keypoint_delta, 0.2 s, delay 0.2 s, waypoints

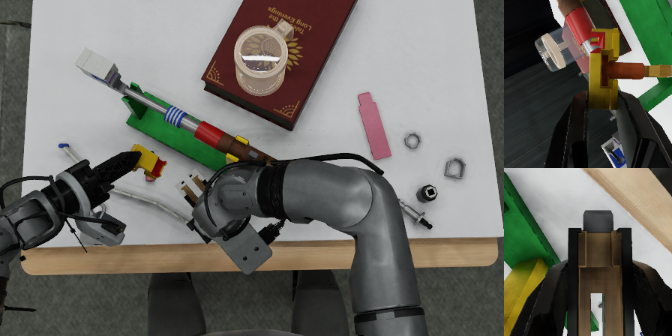R -48 862 83, -2 100 5, -75 2 -66, 40. L -171 792 161, 68 45 58, -55 84 -1, 18. Camera 952, 0 98 18, 100 0 0

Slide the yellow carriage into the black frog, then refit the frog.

R501499503471501475530499529 L507502519545466470523498459
